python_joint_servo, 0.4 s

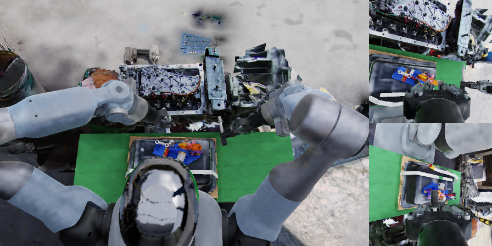R joints -90 -74 14 108 -41 35 63, 336 -176 746, -16 65 -74, -11 74 67, 20. L joints 85 52 -67 -125 151 19 -34, 345 19 797, 11 -48 -87, 21 -84 50, 21. Camera -28 -38 1726, 38 1 -92, 6 -100 1
right.servo_j([-1.566, -1.286, 0.238, 1.885, -0.724, 0.620, 1.095])
right.gripper.move(0.020)
left.servo_j([1.484, 0.900, -1.164, -2.185, 2.638, 0.331, -0.585])
left.gripper.move(0.021)

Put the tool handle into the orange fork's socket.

right.servo_j([-1.589, -1.289, 0.332, 1.916, -0.646, 0.602, 1.128])
right.gripper.move(0.000)
left.servo_j([1.475, 0.930, -1.139, -2.187, 2.638, 0.333, -0.549])
